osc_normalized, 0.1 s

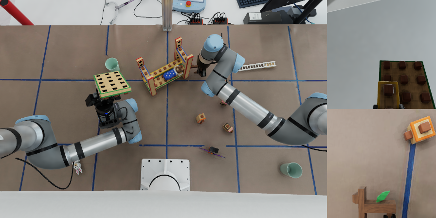R 627 -194 63, 1 5 -100, -99 -12 -2, 7. L 370 226 452, 11 -26 96, 32 -90 -28, 32. Camera 143 -10 1103, 24 2 -97, 1 -100 -2

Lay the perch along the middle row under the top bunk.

[0.000, -0.001, 0.003, 0.000, 0.000, 0.000, 1.00, 0.000, 0.000, 0.000, 0.000, 0.000, 0.000, 1.00]
